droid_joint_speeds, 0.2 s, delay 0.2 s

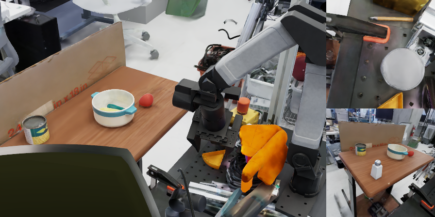R joints 8 91 46 -42 26 84, 248 -2 0, 9 -43 -90, -97 -22 1, 74. Camera -110 744 687, 47 -68 -56, -82 -57 0

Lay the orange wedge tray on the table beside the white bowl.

[0.01, 0.04, -0.03, 0.05, -0.01, -0.02, 0.00]
